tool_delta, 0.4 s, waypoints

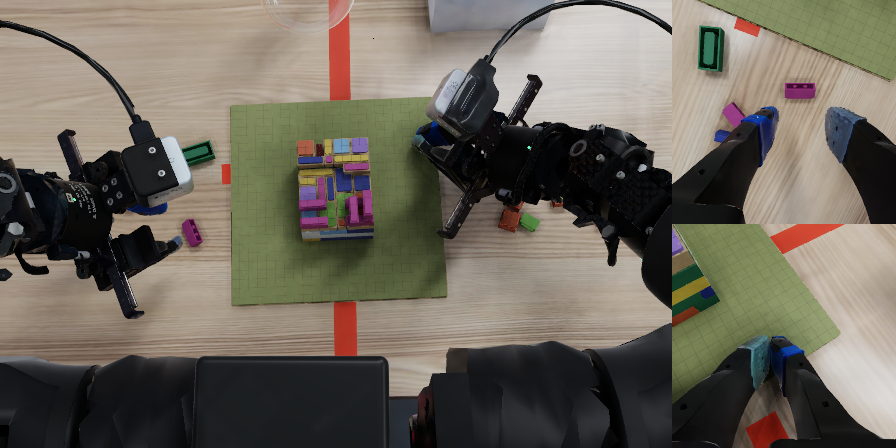R 67 836 335, -68 62 40, 51 0 86, 0. L -160 805 242, 47 86 19, 40 -1 -92, 31. Camera 849, -1 96 29, 100 1 0

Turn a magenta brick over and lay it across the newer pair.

R503500500500501500500 L504502525501500499501
